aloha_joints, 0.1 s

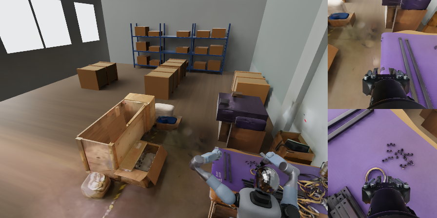R joints -128 -79 49 48 109 -32 -44, 705 -175 26, 20 22 -96, 74 -67 0, 22. L joints -66 -34 102 -98 -139 31 -39, 623 311 115, 57 -1 -82, 1 -100 1, 42. Camera -922 442 1565, 84 27 -47, 31 -95 0
[-1.147, -0.587, 1.780, -1.713, -2.426, 0.535, -0.673, 0.40, -2.237, -1.377, 0.850, 0.841, 1.902, -0.552, -0.772, 0.21]

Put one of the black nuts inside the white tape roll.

[-1.147, -0.587, 1.780, -1.713, -2.426, 0.535, -0.673, 0.41, -2.188, -1.357, 0.882, 0.921, 2.003, -0.602, -0.622, 0.21]
